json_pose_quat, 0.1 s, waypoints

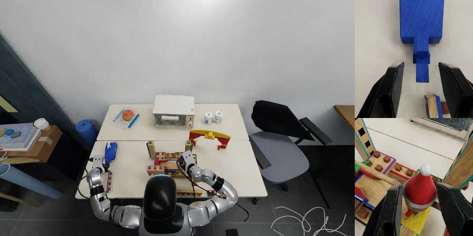R 299 -86 157, 76 41 -50, 48 -88 0, 33. L 314 389 59, 71 2 -71, 2 -100 0, 37. Camera -111 -44 1030, 63 -2 -78, -2 -100 1
{"right": {"position": [0.299, -0.086, 0.157], "rotation": [0.124, -0.840, -0.212, -0.484], "gripper": 0.033}, "left": {"position": [0.314, 0.389, 0.059], "rotation": [0.006, -0.924, -0.009, -0.381], "gripper": 0.037}}

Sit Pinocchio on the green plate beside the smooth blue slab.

{"right": {"position": [0.297, -0.086, 0.153], "rotation": [0.117, -0.843, -0.221, -0.477], "gripper": 0.019}, "left": {"rotation": [0.004, -0.924, -0.009, -0.383], "gripper": 0.036}}
